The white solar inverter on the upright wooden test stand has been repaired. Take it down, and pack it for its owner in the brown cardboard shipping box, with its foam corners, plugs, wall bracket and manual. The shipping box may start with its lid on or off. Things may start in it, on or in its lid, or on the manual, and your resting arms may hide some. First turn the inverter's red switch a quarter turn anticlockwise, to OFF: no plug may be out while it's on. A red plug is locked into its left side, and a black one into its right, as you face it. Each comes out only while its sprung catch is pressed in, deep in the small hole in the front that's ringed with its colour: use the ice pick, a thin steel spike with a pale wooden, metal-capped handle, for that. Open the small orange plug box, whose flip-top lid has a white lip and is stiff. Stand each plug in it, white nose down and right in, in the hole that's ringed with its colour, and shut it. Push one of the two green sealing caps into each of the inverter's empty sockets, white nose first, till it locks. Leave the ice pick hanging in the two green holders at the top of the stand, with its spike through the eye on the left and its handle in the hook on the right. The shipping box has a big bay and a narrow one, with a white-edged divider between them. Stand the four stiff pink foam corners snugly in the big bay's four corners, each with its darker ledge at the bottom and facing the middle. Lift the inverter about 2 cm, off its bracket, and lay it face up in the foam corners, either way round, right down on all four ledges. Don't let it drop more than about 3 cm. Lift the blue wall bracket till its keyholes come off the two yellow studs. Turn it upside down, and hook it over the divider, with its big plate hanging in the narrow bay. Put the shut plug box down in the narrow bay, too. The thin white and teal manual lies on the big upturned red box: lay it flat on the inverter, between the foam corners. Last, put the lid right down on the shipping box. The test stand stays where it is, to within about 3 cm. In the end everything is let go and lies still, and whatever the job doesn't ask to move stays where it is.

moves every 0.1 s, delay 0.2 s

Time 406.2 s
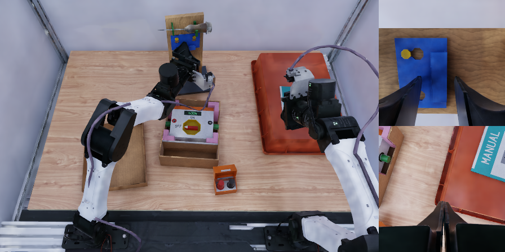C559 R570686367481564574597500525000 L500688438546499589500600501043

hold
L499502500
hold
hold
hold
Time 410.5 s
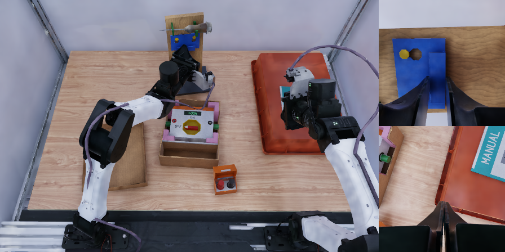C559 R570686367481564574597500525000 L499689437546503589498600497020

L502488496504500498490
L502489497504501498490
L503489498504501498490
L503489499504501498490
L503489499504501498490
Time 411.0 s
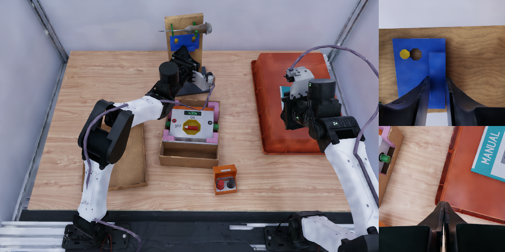C559 R570686367481564574597500525000 L499688437545504589498600497020

L503489499504501498490
L503489499504501498490
L503490499503501498490
L502490499503501498490
L502490500503501499490
L501490500503501499490
L501491500503501499490
L501494500
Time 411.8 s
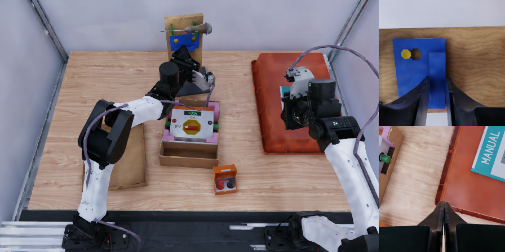C559 R570686367481564574597500525000 L499687436545502589499600498020

L501496500
hold
hold
L500504501
L500504501
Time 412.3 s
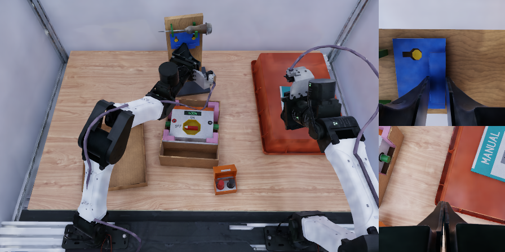C559 R570686367481564574597500525000 L500685436545498589501600501020

L500503501
L500503501
L500503501
L500503501
L500503501
L500503501
L500503501
R491501499505495496514 L500503499
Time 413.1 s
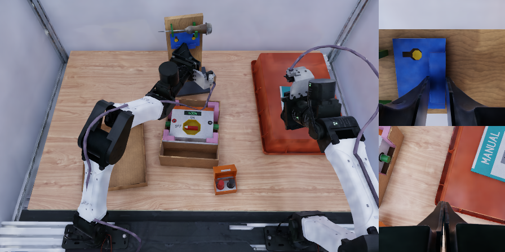C559 R570686367481564574597500525000 L500685436545499589500600501020

R483503498510489492508 L501503496
R477505497515485488510 L503504488
R475504497518482486500 L505505480
R478500501521483484508 L506507469
R479498504522483484506 L505509464498499500490
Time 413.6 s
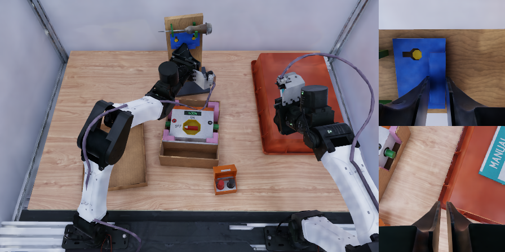C559 R563689364475560576592491537010 L500684434547500588500600501020

R479498505522483484510 L500519466489498499490
R479498505523484484507 L496522470481496499490
R479498505523484484510 L493526473473496498490
R478497504523484484506 L492536473466495499490
R478496504524484484510 L492549472461496500490
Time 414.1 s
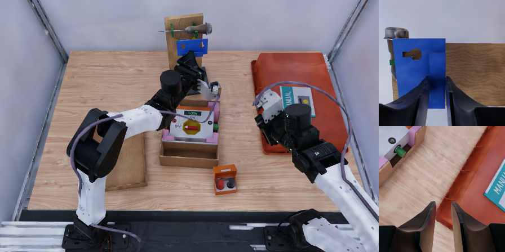C559 R554692362466548581578467553023 L506677420553501585503600497020

R478495504524484485507 L493561472458496502490
R478496503524483485510 L494564471457497503490
R477495503524483485506 L496559470457497503490
R476494502524483485510 L497550468459497502490
R475494501524483486507 L497543466460498501490
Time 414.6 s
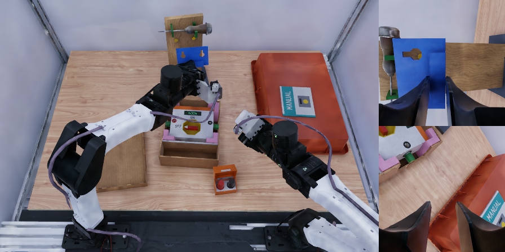C559 R545695361455537581557442558037 L506682409556528578506593463020

R475494501524483486510 L496541464460498501490
R475496501523483486506 L496542462460498502490
R473498499523482485510 L496543461459498503490
R472498498523481486506 L496544459459499503490
R471498496523480486507 L495543458459499503490
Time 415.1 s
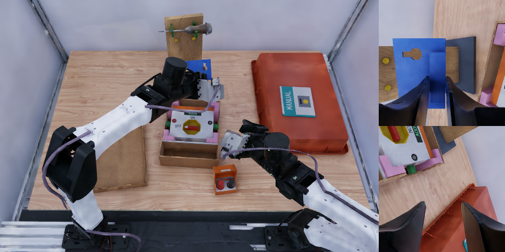C559 R537696361444528578533421552050 L508685398561550561507573432020

R471497496523479486500 L495545457459499504490
R470497495523479486500 L495547457458499505490
R469497494523479487500 L495549458457499505490
R469498493523479487500 L495552459456500506490
R470498492523478487500 L494555459456500507490
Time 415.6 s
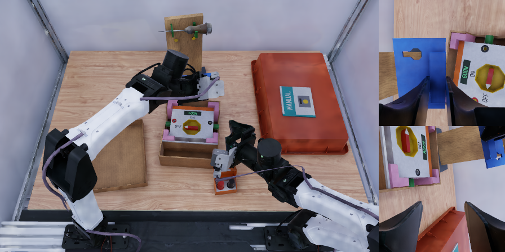C559 R528699360432524569506408538056 L511684385567563538506547412020

R478496493518484491500 L492552468464499508490
R485494494513489495500 L490548470466498508490
R491493494508493498500 L490543474468497508490
R494495495505495500500 L491540476469497507490
R496498495503497500500 L490540481473497508490
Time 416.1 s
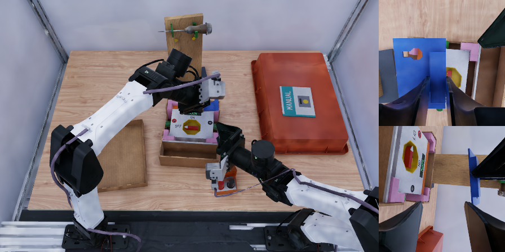C559 R521699359424521561490403521056 L513689374570570514501519402020

R497499496502497500500 L489540482475497508490
R498500496 L489538484476497509490
R499501498 L490536486477497508490
L490536486477497508490
L489537485476497509490
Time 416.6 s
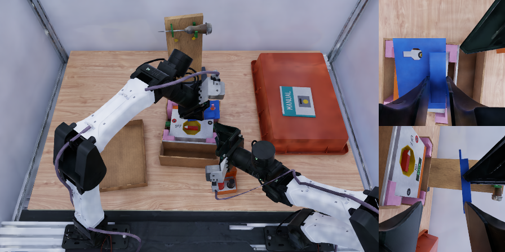C559 R520698358422520559489402519056 L513690369571570502499504400020

L489536485476497509490
L490535488479497509490
L489534491482496509490
L489533494484496509490
L488533495485496510490
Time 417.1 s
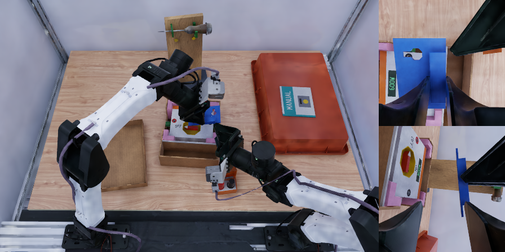C559 R520698358421520559489402519056 L514692366572569494498494400020

L488533495486496510490
L488533496486496510490
L490531496487497509490
L492524496490498508490
L495513496494499505490
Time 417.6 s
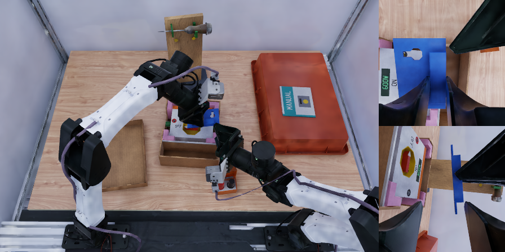C559 R520698358421520559489402519056 L512697366569572491501486401020

L497502497
L499496500
L500495501
L500496501
L500497501
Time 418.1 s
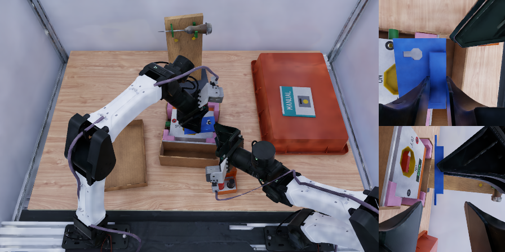C559 R520698358421520559489402519056 L511701364566574486503479402020

L500497501
L500497501
L500497501
L500497501
L500497501
L500497500
L501497500
L501497500
L501497500
L500498501
hold
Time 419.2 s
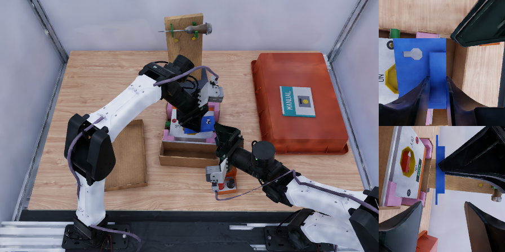C559 R520698358421520559489402519056 L510700365566574487503480402020

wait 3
R495502503
R490503506
R486504509500501501500
R483500510
R484491512503501504500
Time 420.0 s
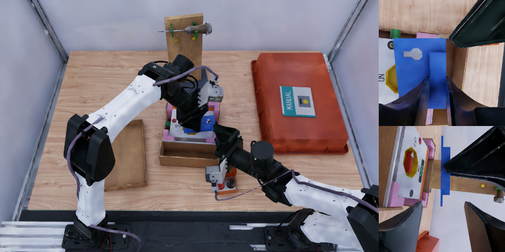C559 R519702358422524557486403521056 L510700365566574487503481402020

R487482512504502506500
R488479513504502506500
R487479512504501506500
R485482512504501506500 L501500498
R486485512503501506500 L501500498
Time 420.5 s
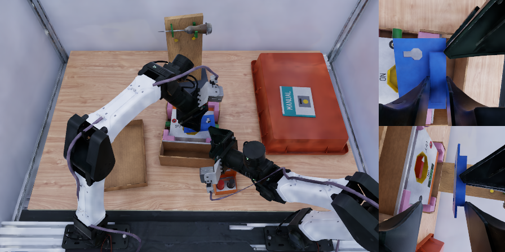C559 R516704359422525558485404522056 L510700365566574488503481402020

R488487510502501505500 L501500498
R490484509502501505500
R492482508503501506500
R493483507503501505500
R494485507502501505500
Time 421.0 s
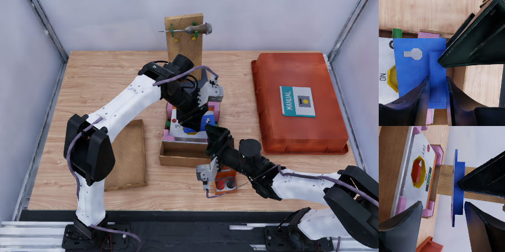C559 R513704361422524557486403521056 L510700365566574488503481402020

R494486506502501505500
R494488506502501504500
R496492504502501503500
R498496502
hold
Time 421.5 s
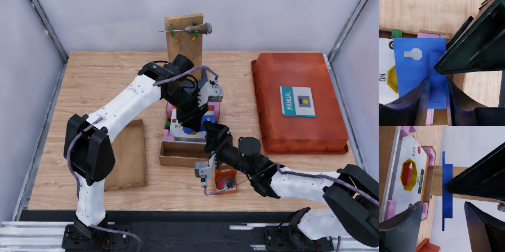C559 R512701362421520558490403520056 L510700365566574488503481402020

hold
hold
hold
hold
R500501499500500500460
R500501500500500500460
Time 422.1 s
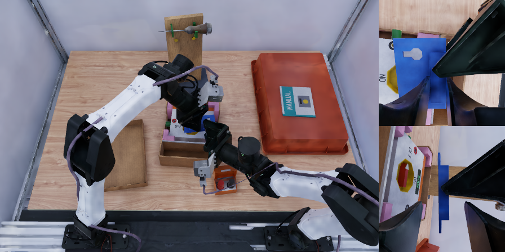C559 R512701363422519559491402519056 L510700365566574488503481402020

R500501500500500500460
R501501500499500500482
R501501500499500499487
R501501500499500499488
R501501500499500499488
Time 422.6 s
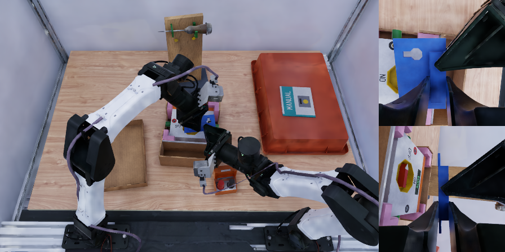C559 R512701363422519559491402519013 L510700365566574488503481402020

R501501500500500499488
L500501500500500500519
L500501500500500500519
L500500500500500500518
hold
R499497500 L499502500
R499496500 L499502500
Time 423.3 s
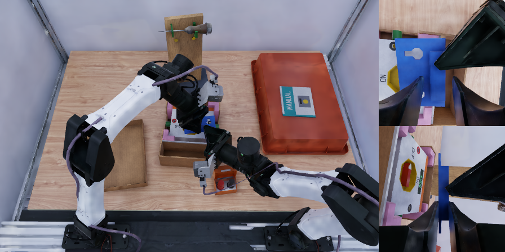C559 R512702362422521559489403520013 L511699365567574488503481402037

R499496500 L499502500
R500496500 L493495501
R500496501 L486488502
R500496501 L480481502
R500496500 L476473504
R498492500495500502490 L469468502501494500500
R497488499489501502490 L463467497502489501500
